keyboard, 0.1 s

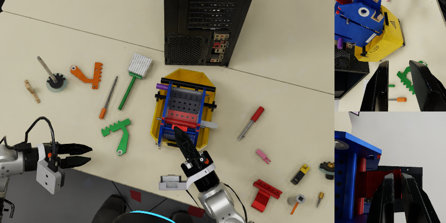R 22 712 199, -50 -17 85, -4 -98 -22, 8. L -181 781 165, 89 43 18, -24 75 -62, 24. Camera 942, 0 95 32, 100 0 0

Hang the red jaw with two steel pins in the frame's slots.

R> f1 w2 k2 x8
